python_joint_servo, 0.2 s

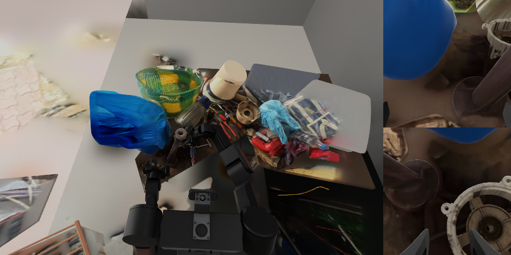R joints -55 0 41 -41 -49 67 60, 510 84 85, -13 69 -71, 99 5 -13, 36. L joints -13 -4 3 122 5 1 -42, 376 228 89, 92 1 -38, 1 -100 1, 99. Camera -100 43 1229, 53 0 -85, 4 -100 2
right.servo_j([-0.966, 0.003, 0.724, -0.719, -0.859, 1.163, 1.043])
right.gripper.move(0.036)
left.servo_j([-0.227, -0.077, 0.050, 2.130, 0.090, 0.013, -0.726])
left.gripper.move(0.099)

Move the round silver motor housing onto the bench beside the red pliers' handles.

right.servo_j([-0.967, -0.019, 0.725, -0.676, -0.807, 1.171, 0.990])
left.servo_j([-0.232, -0.078, 0.051, 2.127, 0.092, 0.012, -0.718])
